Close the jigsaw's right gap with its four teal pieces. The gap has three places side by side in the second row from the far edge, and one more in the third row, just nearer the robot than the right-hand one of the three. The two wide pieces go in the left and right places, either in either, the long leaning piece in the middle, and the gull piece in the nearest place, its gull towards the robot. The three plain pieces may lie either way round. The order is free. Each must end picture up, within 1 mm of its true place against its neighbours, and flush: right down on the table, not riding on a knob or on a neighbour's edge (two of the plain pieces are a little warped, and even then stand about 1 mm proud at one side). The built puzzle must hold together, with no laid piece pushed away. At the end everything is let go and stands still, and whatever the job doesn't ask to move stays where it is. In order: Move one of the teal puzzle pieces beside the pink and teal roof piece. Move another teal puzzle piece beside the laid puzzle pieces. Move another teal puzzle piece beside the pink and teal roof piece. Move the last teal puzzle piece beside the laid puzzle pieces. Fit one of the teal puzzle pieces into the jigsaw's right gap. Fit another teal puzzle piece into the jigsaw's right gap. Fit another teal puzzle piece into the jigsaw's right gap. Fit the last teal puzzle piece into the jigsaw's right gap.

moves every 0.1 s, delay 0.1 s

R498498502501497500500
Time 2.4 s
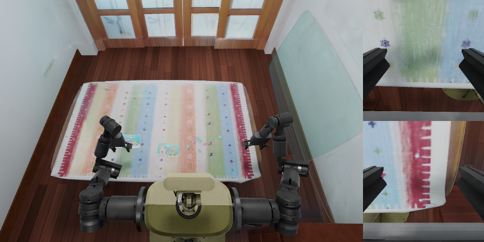C560 R606806375500600503600500497079e630769332 L396811374499600493600500498079e379774336

R497496503501495500500 L499502499
R489499510501490500476 L499502498
R482502516503485500476e505488505
R473508524504481501482e501489507
R466513531504478501500
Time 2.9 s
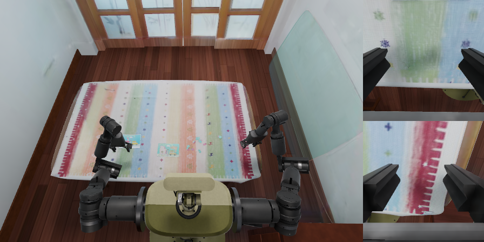C560 R598806382498600507597500523050e629766334 L396811374500600493600500498079e379774336

R463516533504478501505
R463517533504477501500
R463518532504477502500
R463520532503478503500
R464522531503478503500
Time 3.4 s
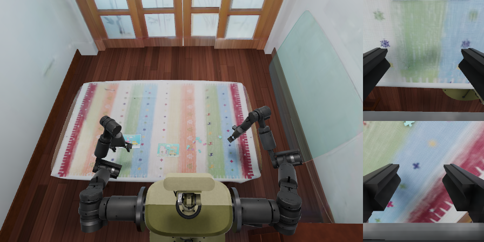C560 R577816400490599512577500564052e620764339 L396811374500600493600500498079e379774336

R463522530503477503500
R471521522502483502500
R479519514501489502500
R487515506500494501500
R493512501
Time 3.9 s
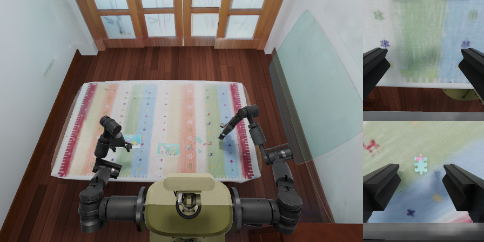C560 R563827411483598511555500583052e611762342 L396811374500600493600500498079e379774336

R498507499
hold
hold
hold
R503500500
R505500501
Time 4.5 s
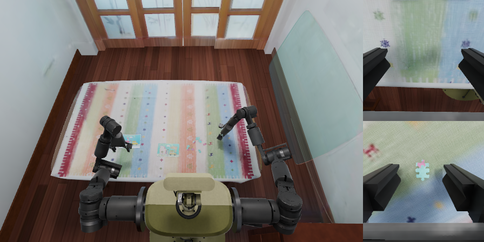C560 R562828411483598512555500584052e610763342 L396811374500600493600500498079e379774336

R505506501500501500476
R503510500500502500476
R501508499500501500483
R500504500
hold
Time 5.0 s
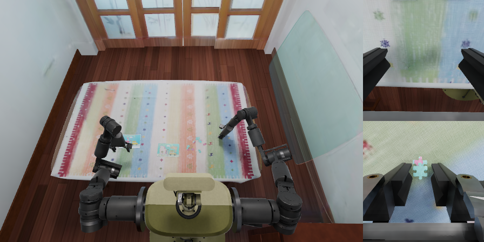C560 R564831412483598512556499583025e611764341 L396811374500600493600500498079e379774336

hold
hold
hold
R498505499500500500489
R495509498500500500489
R496507499500500500491
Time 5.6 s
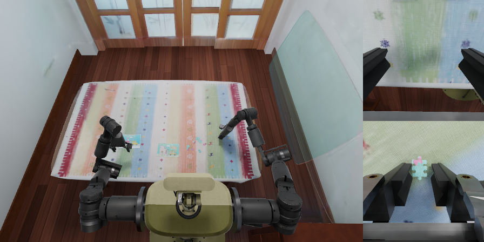C560 R563833411483598512556499583014e610764341 L396811374500600493600500498079e379774336

R498504499
hold
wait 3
R501501501
R501502501
hold
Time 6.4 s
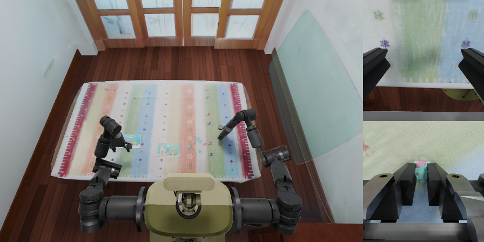C560 R563834411483598512556499583013e610765341 L396811374500600493600500498079e379774336

hold
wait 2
R500500501500500500494
R500500501500500500494
R500500500500500500495
hold
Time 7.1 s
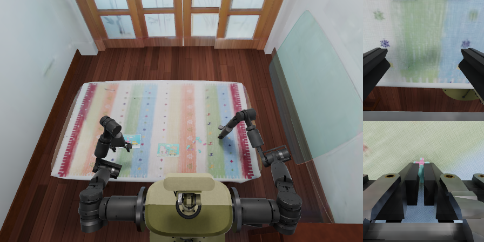C560 R563834412483598512556499583005e610765341 L396811374500600493600500498079e379774336

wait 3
R500499500
hold
hold
R500499500
R500496500
R500495500
R500493500
R500491500
R499492501
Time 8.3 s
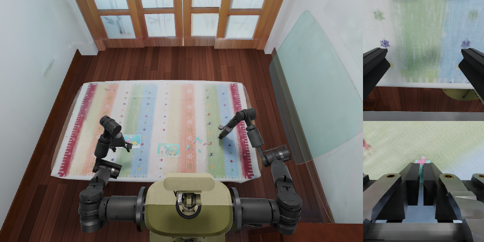C560 R563832411483598512556500583005e610765341 L396811374500600493600500498079e379774336

R500494501
R500496500
hold
hold
hold
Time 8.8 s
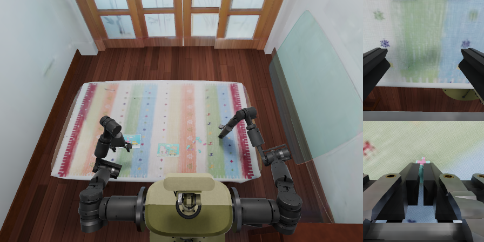C560 R563831411483598512556500583005e610764342 L396811374500600493600500498079e379774336

R497498499500499500500
R495496498500498500500
R492496496500497500500
R488496495500496500500
R489497496500496500500
R490498495500497500500
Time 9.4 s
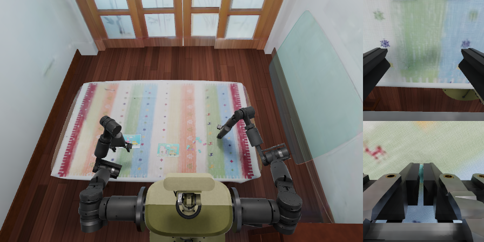C560 R558829409483598511552500586005e608763342 L396811374500600493600500498079e379774336

R488499494500497500500
R487499494
R488499495500498500500
R488499495500497500500
R488499495
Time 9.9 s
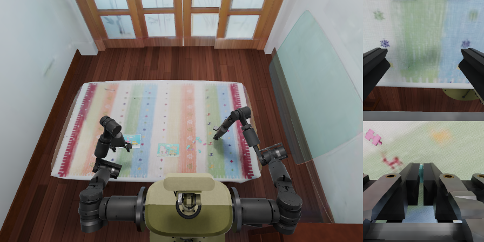C560 R552828406482598510547500588005e605763342 L396811374500600493600500498079e379774336

R488499494500498500500
R487499494500497500500
R487499495
R488499495500498500500
R488499494
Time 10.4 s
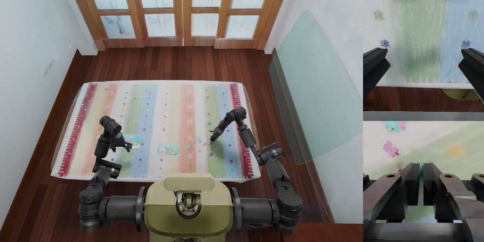C560 R545828404481598509544500590005e601764342 L396811374500600493600500498079e379774336

R487500494500498500500
R487500494500497500500
R488499495
R488500495500498500500
R487500494500497500500
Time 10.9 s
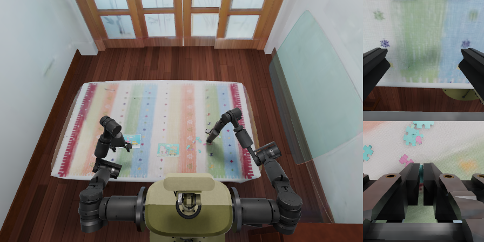C560 R538827401481598509540500592005e597764342 L396811374500600493600500498079e379774336

R487499494
R487500495500498500500
R488500495
R488500494500498500500
R488500494500497500500
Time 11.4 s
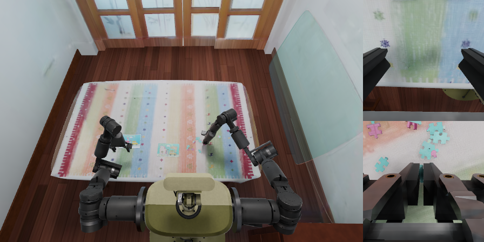C560 R531827398481598508537500593005e593764342 L396811374500600493600500498079e379774336

R487500495
R487500495500498500500
R487499495
R488500494500498500500
R488500494500497500500
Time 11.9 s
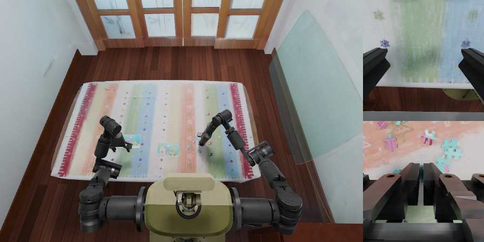C560 R524827395480598507533500594005e589763342 L396811374500600493600500498079e379774336

R487500495
R487500495500498500500
R487500494500497500500
R488501494
R488501495500498500500
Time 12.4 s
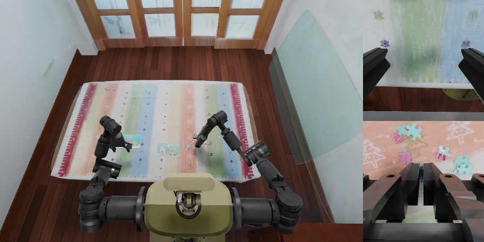C560 R518828392480598506529500596005e584763341 L396811374500600493600500498079e379774336

R487500495500497500500
R487500494
R487500494500498500500
R487501495
R488501495500498500500
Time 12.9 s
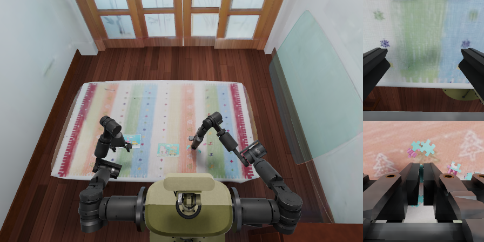C560 R511828389480598505526500597005e580762341 L396811374500600493600500498079e379774336

R488500494500497500500
R487500494
R487501495501498500500
R487501495501497500500e496494501
R488501495500497500500e496493502
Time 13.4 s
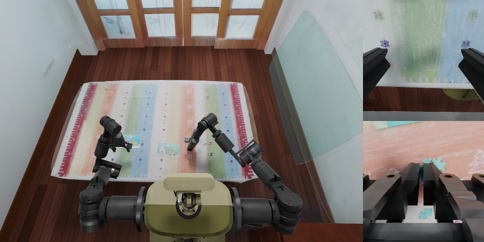C560 R504829386480598505521499598005e575761340 L396811374500600493600500498079e379774336

R489500496
R490501496500498500500
R492501496
R492501496500498500500
R493501497
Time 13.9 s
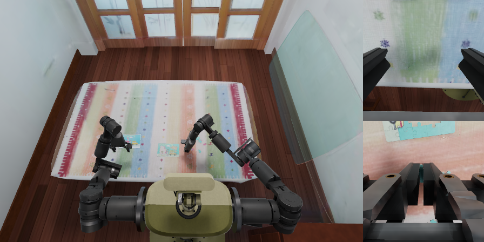C560 R499829384480598504517500599005e572758340 L396811374500600493600500498079e379774336

R494501497500498500500
R494501497
R494501498500498500500e500494503
R495501498e501493504
R497500499
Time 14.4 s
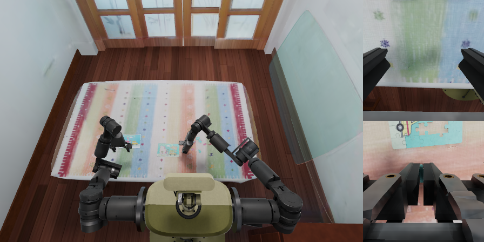C560 R496830383480598503514500599005e570757340 L396811374500600493600500498079e379774336

R498502500500499500500
R498503500500498500500
R498503499
R499503499500499500500
R499502499500498500500
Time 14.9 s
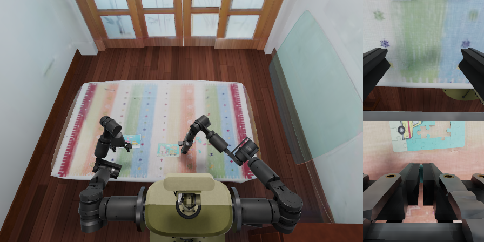C560 R495831383480598503512500599005e569756340 L396811374500600493600500498079e379774336

R499502499
R499502500
R499502500500499500500
R500502500e503496503
R500502500500499500500e504496503
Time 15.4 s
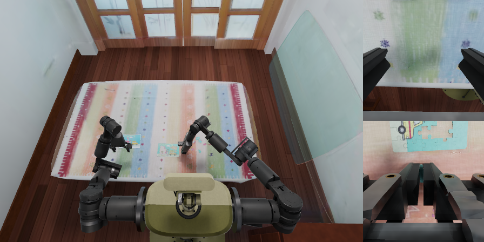C560 R494832382480598502510500600005e569756340 L396811374500600493600500498079e379774336

R500502500
R500502500500499500500
R500502500
R500502500
R500502500
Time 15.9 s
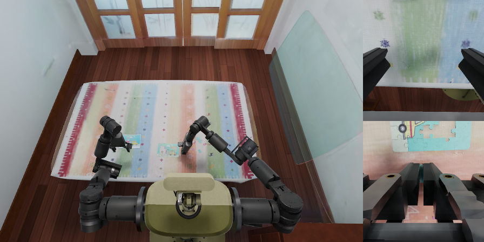C560 R494833382480598502509500600005e569755341 L396811374500600493600500498079e379774336

R500502500
hold
R500501500500499500517
R500500500500499500517
R500500500500500500513
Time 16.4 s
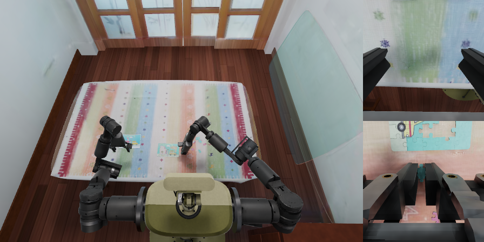C560 R494834382480598502508500600019e569755341 L396811374500600493600500498079e379774336

hold
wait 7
R501497502500501500500
R503493503500502500500
R511490509500505499518
R517488516500507498518
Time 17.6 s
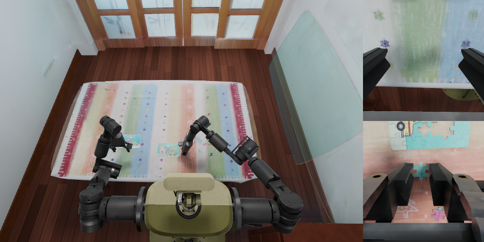C560 R496832384480598502512500599025e571754342 L396811374500600493600500498079e379774336

R529489527500509498512
R537488535500511498500
R541492538499512497500
R541495539499511497500
R534499534500511498500
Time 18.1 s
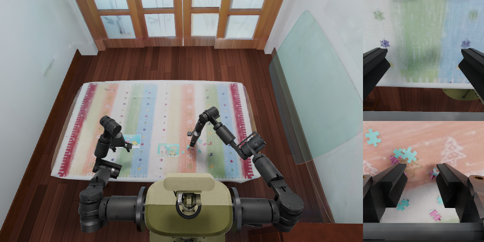C560 R516827401486599504531500595037e575747346 L396811374500600493600500498079e379774336

R527502529500512498500
R513508519499509498500
R500511510499506499500
R497508504
R498505502
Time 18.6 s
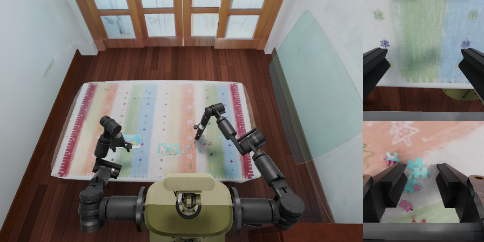C560 R523831410489599505545500590037e572739348 L396811374500600493600500498079e379774336

R499502501
hold
hold
hold
R499503500500500500486
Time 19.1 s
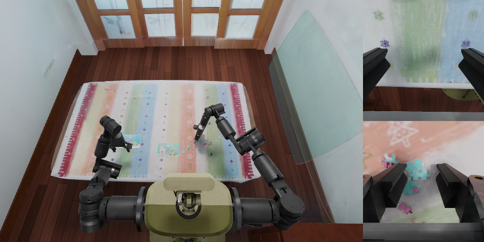C560 R523832411489599505545500590037e570737347 L396811374500600493600500498079e379774336

R497506499500500500486
R497505499500500500491
R498504500
hold
hold
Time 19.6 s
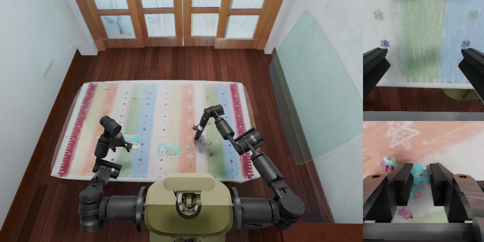C560 R522834410489599505545500590021e568736347 L396811374500600493600500498079e379774336

Re502505500
Re503506500
hold
hold
hold
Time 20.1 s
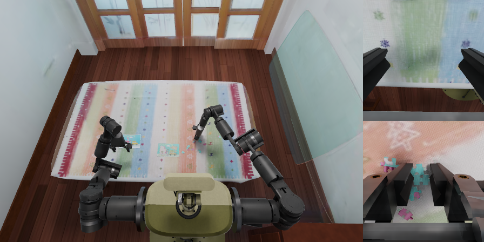C560 R521834410489599505544500590021e568736347 L396811374500600493600500498079e379774336

hold
hold
hold
hold
hold
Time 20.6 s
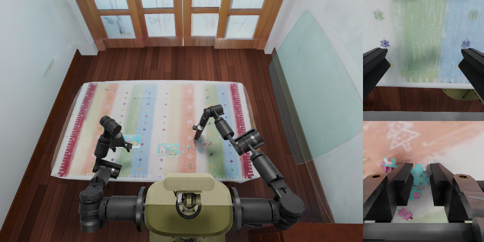C560 R521833411489599506544500590021e568737347 L396811374500600493600500498079e379774336

R502501499
R504502498
R504503497
R503503498
R502501499
hold
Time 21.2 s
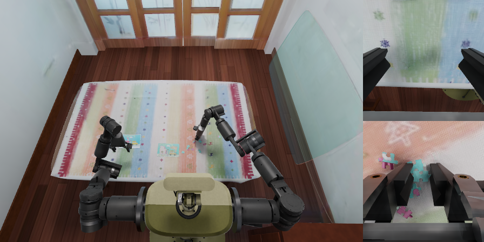C560 R523834410489599506544500590021e571741347 L396811374500600493600500498079e379774336

hold
hold
hold
R498499501
R496497502
R497496502
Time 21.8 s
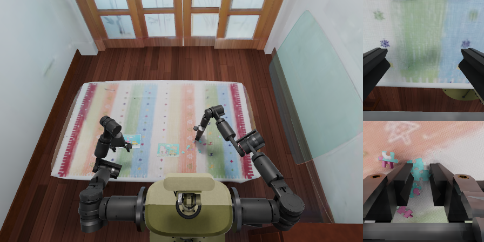C560 R523834410489599505545500590021e571741347 L396811374500600493600500498079e379774336

R498497502
hold
hold
hold
hold
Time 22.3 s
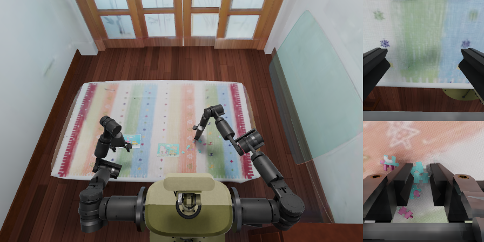C560 R522834410489599505545500590021e569738347 L396811374500600493600500498079e379774336

R500502500
R500504499
R500504499
R501504499
R501502499
hold
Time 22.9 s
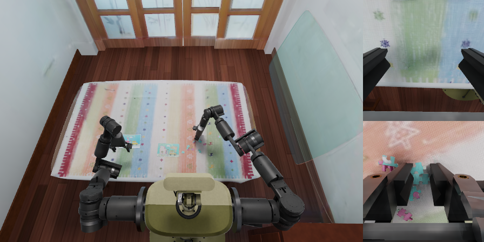C560 R522835410489599506544500590021e569739347 L396811374500600493600500498079e379774336

hold
hold
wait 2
R500501500
hold
hold
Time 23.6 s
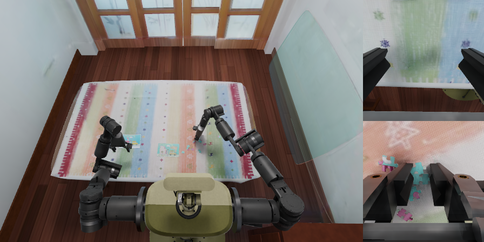C560 R522835410489599506544500590021e569739347 L396811374500600493600500498079e379774336

hold
hold
R501500500500500500492
R501500500500500500492
R500500500500500500493
hold
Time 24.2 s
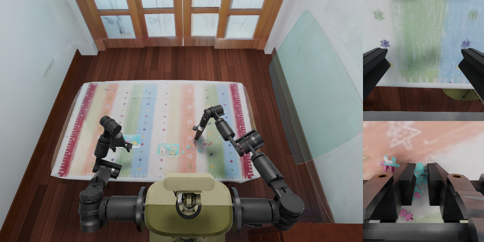C560 R521834410488599506544500590014e570740347 L396811374500600493600500498079e379774336

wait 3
R500499500
hold
hold
R500497501
R500495500
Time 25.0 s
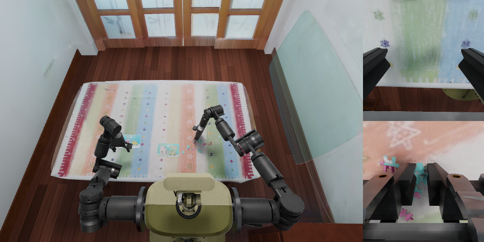C560 R521834410488599506544500590014e570740347 L396811374500600493600500498079e379774336

R500493500
R500491500
R500492500
R500494500
R500497500
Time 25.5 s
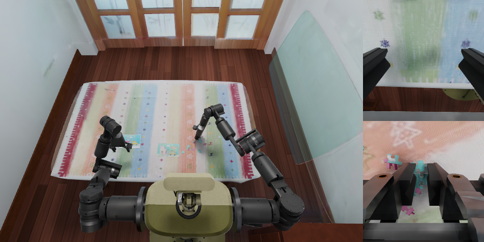C560 R522831410489599505544500590014e571740347 L396811374500600493600500498079e379774336

hold
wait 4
R498497498500499500500
R497495495
R493495490500497500500
R490497486500495500500
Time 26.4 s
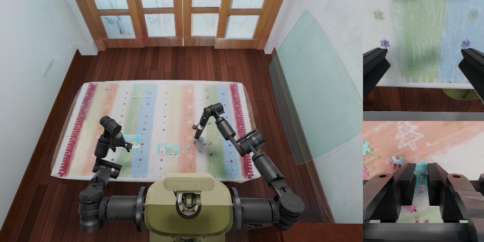C560 R520829408489599506542500591014e572742347 L396811374500600493600500498079e379774336

R487497481500495500500
R484497478500494500500
R481499474500493500500
R479499471500493500500
R478500470500493500500
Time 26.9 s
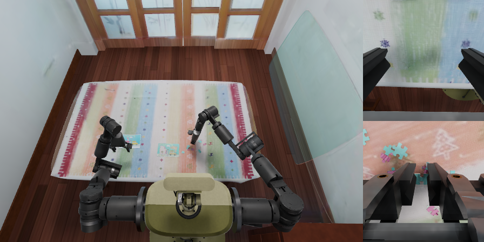C560 R511827396488599504532499595014e572749344 L396811374500600493600500498079e379774336

R478501470500492500500
R478502470500492500500
R478502470500493500500
R480502473500493500500
R482503475500493500500
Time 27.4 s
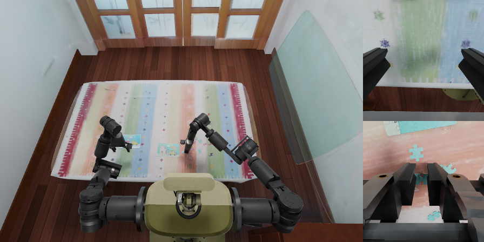C560 R499828380488599503518499598014e568754341 L396811374500600493600500498079e379774336

R485504479500493500500
R487505482500493499500e493498497
R491508488500495500500e496498499
R495510494500496500500
R499510497500497500500
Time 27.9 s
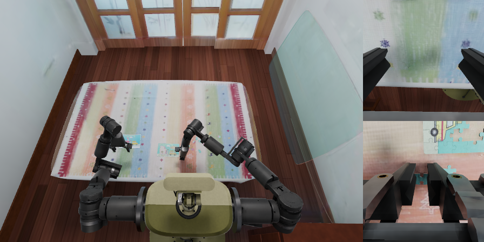C560 R493832372488599501507500600014e565755339 L396811374500600493600500498079e379774336

R499507499500498500500
R500505500
R500503500
R500502500500499500517
R500501500500499500517
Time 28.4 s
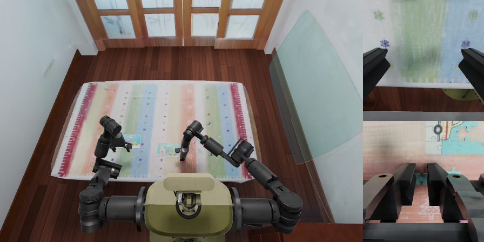C560 R493834372488599501505500600018e565756338 L396811374500600493600500498079e379774336

R500500500500500500513
hold
hold
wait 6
R501496502500504500500
R502493504500508500500
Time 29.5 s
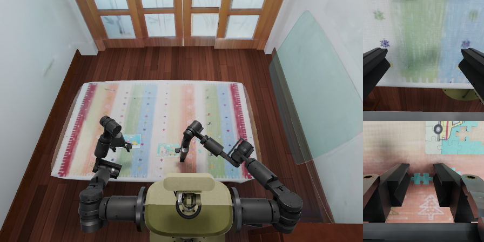C560 R493834372488599501508500600029e565755339 L396811374500600493600500498079e379774336

R507490513500514501500
R512487522500520502500
R520488537501527502500
R527489549501531501500
R524495546501532501500
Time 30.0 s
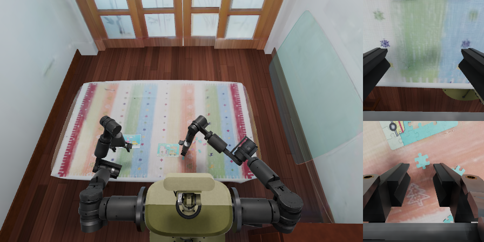C560 R501828387487599507549500587029e569754341 L396811374500600493600500498079e379774336

R518501538502532502500
R506509518502524501500
R495514501501517501500
R494511497500508501500
R496506498e499497501
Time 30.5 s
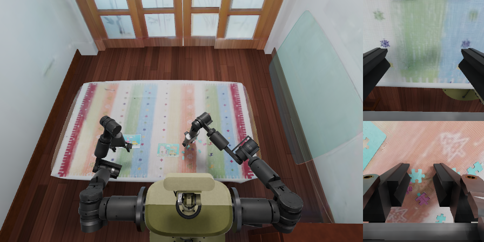C560 R504832396489598514580500560029e569754341 L396811374500600493600500498079e379774336

R498502499e500495502
hold
hold
hold
R499501500500501500489
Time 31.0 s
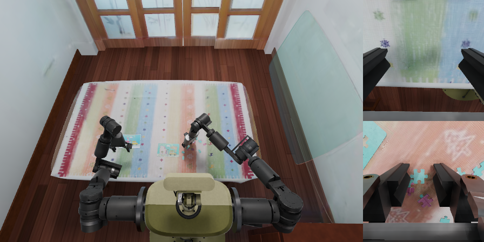C560 R504833396489598514579500561029e569753341 L396811374500600493600500498079e379774336

R497502499500501500489
R497502499500500500491
R498503500
R499502500
hold
